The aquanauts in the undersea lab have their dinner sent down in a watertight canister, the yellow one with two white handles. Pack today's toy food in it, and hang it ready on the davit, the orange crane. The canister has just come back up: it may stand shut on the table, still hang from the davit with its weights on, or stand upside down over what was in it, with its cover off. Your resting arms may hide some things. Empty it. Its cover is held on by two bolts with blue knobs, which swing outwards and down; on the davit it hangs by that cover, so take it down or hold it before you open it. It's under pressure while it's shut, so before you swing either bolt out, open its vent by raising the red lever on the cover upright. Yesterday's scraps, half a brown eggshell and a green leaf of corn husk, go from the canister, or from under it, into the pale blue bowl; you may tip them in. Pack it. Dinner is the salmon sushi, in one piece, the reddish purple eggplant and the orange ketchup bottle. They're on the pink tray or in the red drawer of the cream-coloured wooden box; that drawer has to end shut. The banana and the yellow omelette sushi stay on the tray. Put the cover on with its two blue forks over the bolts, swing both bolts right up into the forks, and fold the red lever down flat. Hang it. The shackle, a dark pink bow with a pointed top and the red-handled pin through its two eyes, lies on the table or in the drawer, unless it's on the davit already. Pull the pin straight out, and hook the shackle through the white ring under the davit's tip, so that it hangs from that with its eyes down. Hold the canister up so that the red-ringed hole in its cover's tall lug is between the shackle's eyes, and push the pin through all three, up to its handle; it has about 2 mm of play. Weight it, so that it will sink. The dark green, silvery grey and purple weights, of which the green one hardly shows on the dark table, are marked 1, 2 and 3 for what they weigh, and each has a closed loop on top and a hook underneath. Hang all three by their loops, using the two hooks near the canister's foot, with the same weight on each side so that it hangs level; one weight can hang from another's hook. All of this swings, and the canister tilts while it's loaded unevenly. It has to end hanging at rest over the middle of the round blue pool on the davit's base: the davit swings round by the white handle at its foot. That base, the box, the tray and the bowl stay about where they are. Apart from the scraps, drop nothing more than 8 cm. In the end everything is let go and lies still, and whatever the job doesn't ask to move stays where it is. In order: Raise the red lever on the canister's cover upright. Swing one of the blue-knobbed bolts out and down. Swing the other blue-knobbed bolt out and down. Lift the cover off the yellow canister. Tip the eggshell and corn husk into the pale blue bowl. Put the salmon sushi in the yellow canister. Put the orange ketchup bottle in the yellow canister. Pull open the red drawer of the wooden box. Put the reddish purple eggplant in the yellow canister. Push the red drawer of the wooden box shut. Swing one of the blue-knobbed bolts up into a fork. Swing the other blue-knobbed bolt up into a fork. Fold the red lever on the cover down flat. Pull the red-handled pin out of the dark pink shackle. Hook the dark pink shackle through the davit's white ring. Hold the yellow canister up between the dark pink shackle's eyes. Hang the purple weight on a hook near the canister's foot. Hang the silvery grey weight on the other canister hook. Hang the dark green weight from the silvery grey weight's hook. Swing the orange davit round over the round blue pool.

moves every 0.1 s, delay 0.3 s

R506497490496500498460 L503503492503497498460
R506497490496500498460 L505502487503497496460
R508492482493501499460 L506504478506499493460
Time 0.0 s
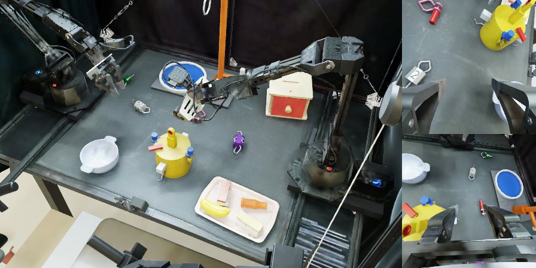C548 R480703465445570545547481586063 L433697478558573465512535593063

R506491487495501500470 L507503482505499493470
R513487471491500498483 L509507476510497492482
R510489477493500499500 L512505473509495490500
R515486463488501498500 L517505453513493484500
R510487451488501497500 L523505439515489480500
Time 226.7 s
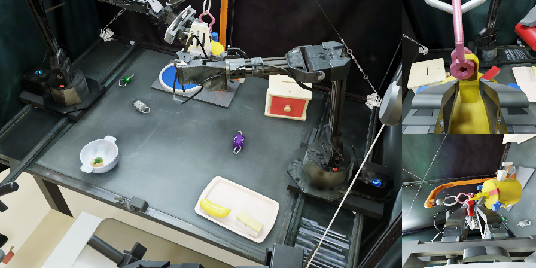C548 R503642472527521594492598481016 L506657487585534459544498590024

L503497505
L503498505
L503497505
L503497505
L503497505
L503497505
L503498505
L503498504
L503498504
L503498504
L503499504
L503500504
L502499504
L502499503
L502499502
L502499502
L502500502
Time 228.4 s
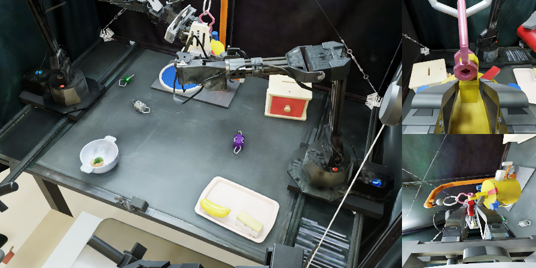C548 R503642472527521594492598481016 L506656487585533460543498590024

L502500502
L502500502
L502500502
L502500502
L501501502
L501501502
hold
L500502500
L500502500
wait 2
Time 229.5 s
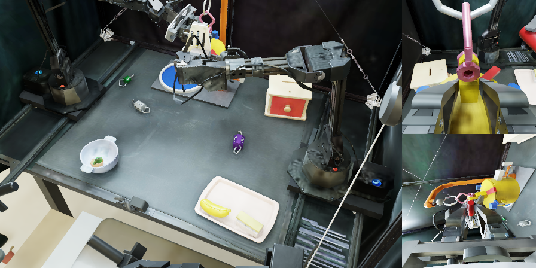C548 R503642472527521594492598481016 L506656488586532460543499591024

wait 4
R513506502
R526513503
R549511512
R565508521499500499490
R563505524
R554505522
R528504516
R509503513
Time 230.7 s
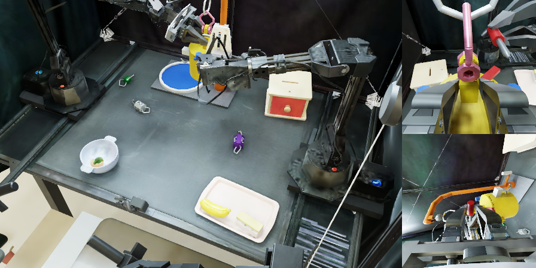C548 R519645476526521594492598481016 L506655488586532460542499591024

R495503509
R490503507
R492502505
R495501503
R498501502
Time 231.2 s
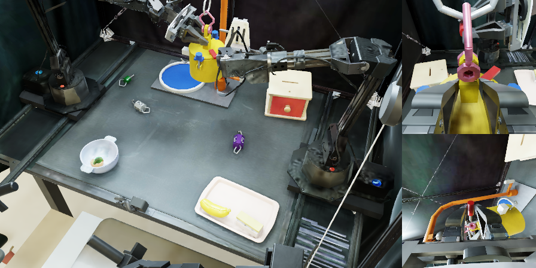C548 R528646482527521594491598480016 L506655488586532460542499591024

R498501501
R498500501
R498500501
R498501501
R498501501
R498500501
R498500501
R498501501
R498501501
R498501501
R498501501
R498500501
R498501501
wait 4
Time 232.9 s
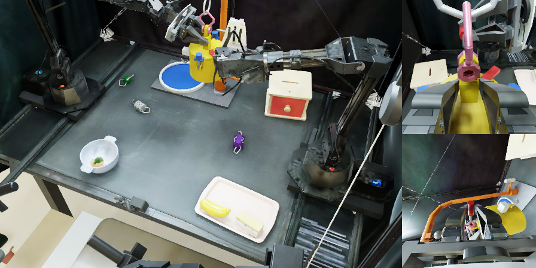C548 R526646483527521594492598480016 L506656488586532460542499591024

R497501502
R495501503
R495501502
R495501501500501500490
R495500500500502501490
R495499500
R495500500500502501490
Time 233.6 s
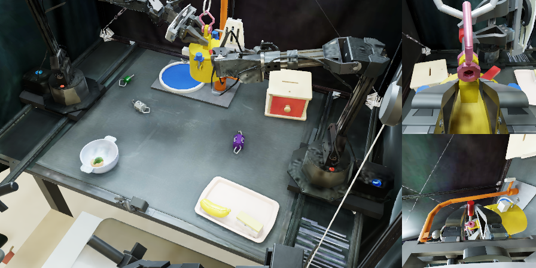C548 R525646484527521594493598480016 L506656488586532460542499591024

R497500500
hold
hold
hold
hold
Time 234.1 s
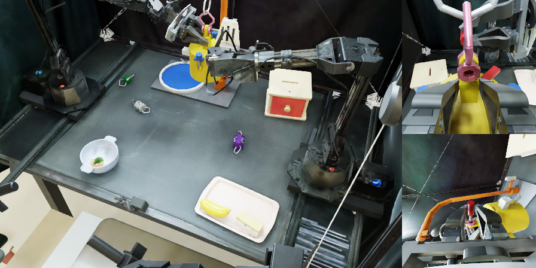C548 R523646484529521594492598481016 L506656488586532460542499591024

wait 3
R498500500500500500508
R496500501
R495500502
R494500502
R494500502500500501500
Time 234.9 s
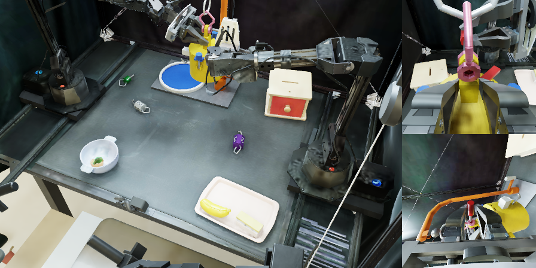C548 R522646484529521593491598481016 L506656488586532460542499591024

R494500502
R494500503
R493501503
R493501503
R494500502
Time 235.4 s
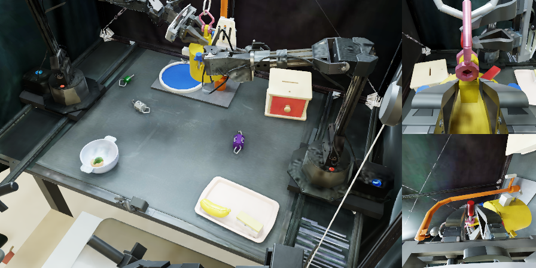C548 R520646485529521593490598481016 L506656488586532460542499591024

R495499502
R497499501
hold
hold
hold
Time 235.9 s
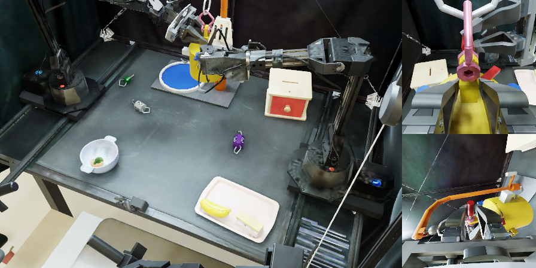C548 R518647486529521593490598481016 L506656488586532460542499591024

hold
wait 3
R498500501
R496500503501500501500
R494500503
R493499503
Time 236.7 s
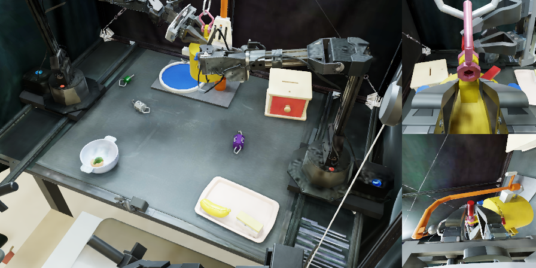C548 R518646486529521593490598481016 L506656488586532460542499591024

R494499503
R494500503
R494499503
R494500504
R494499504
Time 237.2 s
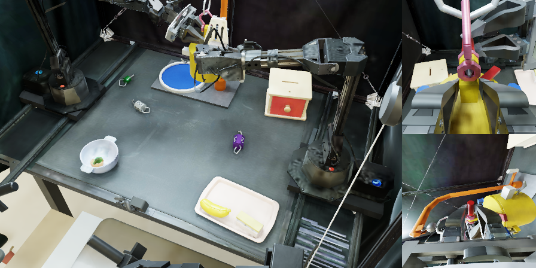C548 R515646487529521593490598481016 L506656488586532460542499591024

R494500503500501501500
R496499502
R495500501 L500500497
R497499500 L500500496
R496499499 L500499496
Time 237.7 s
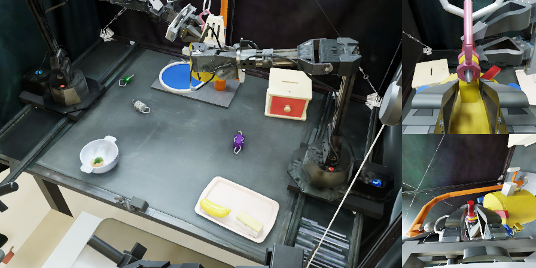C548 R513646488531521593490598482016 L507656489586532461542499591024

R496499499 L499500496
R497499499 L500499496
R497500499 L500500496
R497499499 L500499497
R496499499 L500499496
R497500499 L499500496
R497499499 L499500496
R497500499 L500499496
R497500499 L500500496
R496499499 L499500496
R496499499 L500499496
R497500499 L500499496
R497499499 L500501496
R497500499500498501518 L500501496
R497500499500498501518 L499500496
R498499499500499501511 L500500497
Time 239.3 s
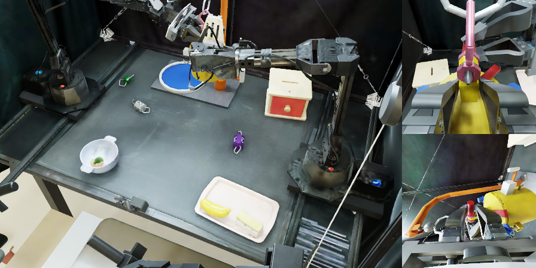C548 R513646489531521593489598482016 L507656489586532461541499591024

hold
L500499502
hold
L500499502
L500499502
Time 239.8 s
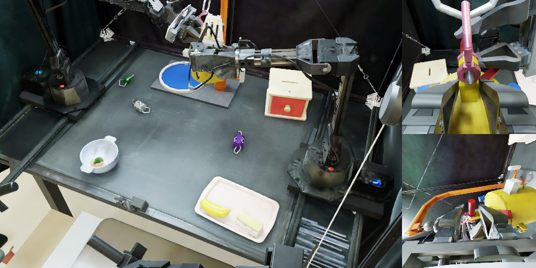C548 R512646489530521593489598482033 L506656488586533460542499591024

hold
L500499502
L500499502
L501499502
L500499502
hold
L500499502
hold
L500499502
L501499502
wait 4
R498497488500500500511
R495493475500500500511
R490490464499500501506
R488490460499501502500
R489492463496506507500 L500500500
R488496465493511511500
R496513474491514516500 L499500501500500501490
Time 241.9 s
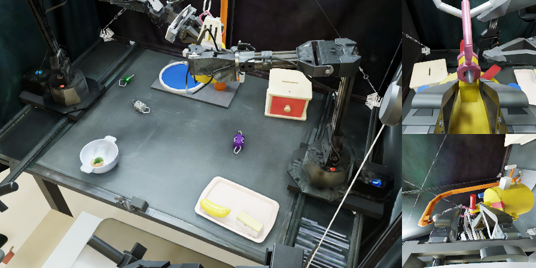C548 R510643480529522593486597482043 L506656488586533460542499591024

R504530480490515518500 L499501501501500502490
R512553483487519522500
R517569483485522525500
R521579483484524526500 L499500500501501501490
R525579484483524527500
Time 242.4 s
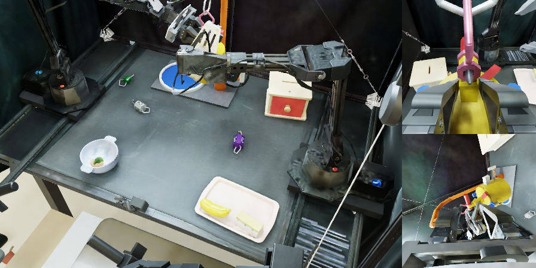C548 R509644468537536586463590477043 L506656488585534460542500591024

R526578484482524528500 L500500501501500502490
R526578483482524529500 L500500501
R525579482483524529500
R525578481483524529500
R525578481483524529500
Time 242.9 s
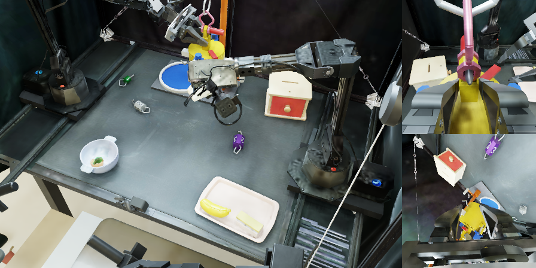C548 R517678459536574557417554483043 L506656488584536461542500591024

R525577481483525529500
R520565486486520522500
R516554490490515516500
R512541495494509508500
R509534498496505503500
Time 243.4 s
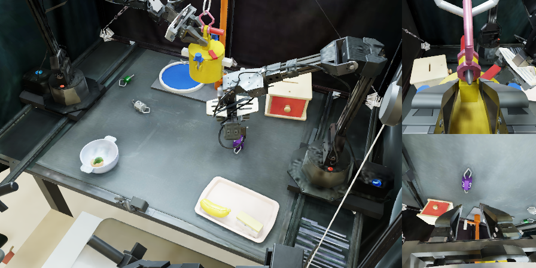C548 R525707452513594531401512506043 L506656488584537461542500591024

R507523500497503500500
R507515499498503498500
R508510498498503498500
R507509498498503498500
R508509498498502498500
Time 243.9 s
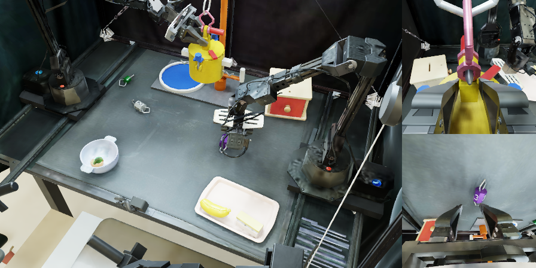C548 R527721451500597523401497516043 L506656488584537461542500591024

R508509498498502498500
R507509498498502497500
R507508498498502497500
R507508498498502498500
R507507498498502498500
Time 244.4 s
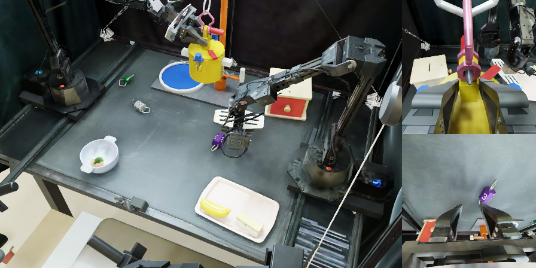C548 R528722451500597522401497516043 L506656488584537461542500591024

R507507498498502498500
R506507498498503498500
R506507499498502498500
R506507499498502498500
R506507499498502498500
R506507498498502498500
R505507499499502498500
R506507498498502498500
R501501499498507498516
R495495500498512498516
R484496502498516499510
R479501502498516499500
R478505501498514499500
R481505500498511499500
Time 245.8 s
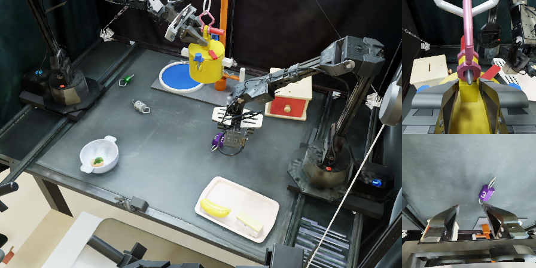C548 R527721451502598522403497522058 L506656488584537461542500591024

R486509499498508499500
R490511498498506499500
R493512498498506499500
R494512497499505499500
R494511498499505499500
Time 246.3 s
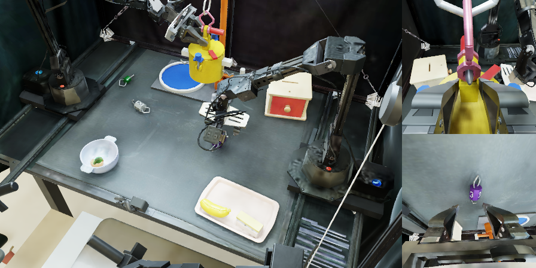C548 R518720453506598521408498540060 L506656488584537461542500591024

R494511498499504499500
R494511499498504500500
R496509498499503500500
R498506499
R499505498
